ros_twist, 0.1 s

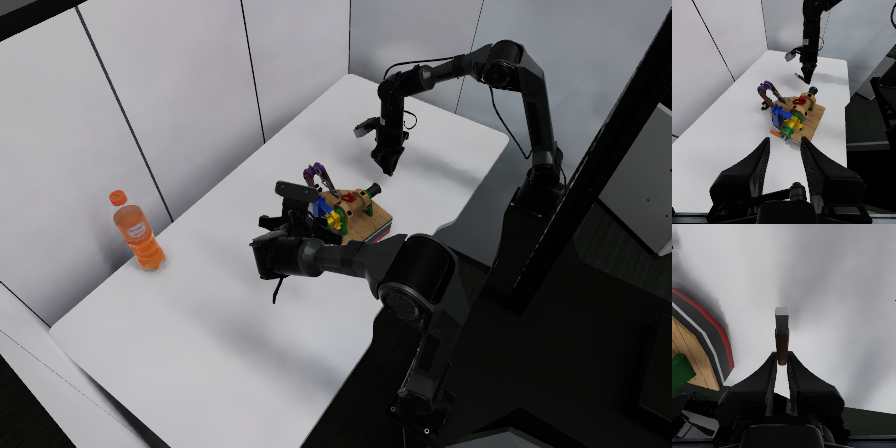R 351 -187 65, -15 19 -97, -9 -98 -18, 11. L 341 165 210, 26 -77 -58, -95 -32 -1, 39. Camera -38 620 937, 36 -51 -78, -82 -57 0

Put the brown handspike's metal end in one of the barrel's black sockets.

right_twist: {linear: {x: 0.046, y: 0.032, z: 0.027}, angular: {x: -0.19, y: -0.37, z: 1.32}}
right_gripper: {position: 0.000}
left_twist: {linear: {x: 0.000, y: 0.000, z: 0.000}, angular: {x: 0.00, y: 0.00, z: 0.00}}
left_gripper: {position: 0.040}
